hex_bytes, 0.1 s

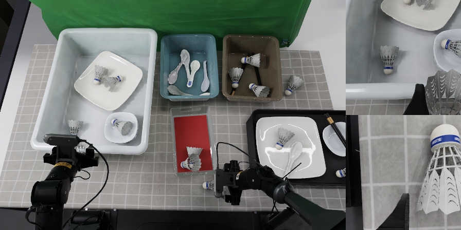R 139 986 143, -34 94 5, 4 -3 100, 76. L -312 771 223, -6 72 69, 99 13 -5, 60. Camera 1016, -4 92 39, 100 4 0

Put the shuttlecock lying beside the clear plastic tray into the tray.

8047E680C80A8017E96B78AD93283E6FA7E08BB6B9
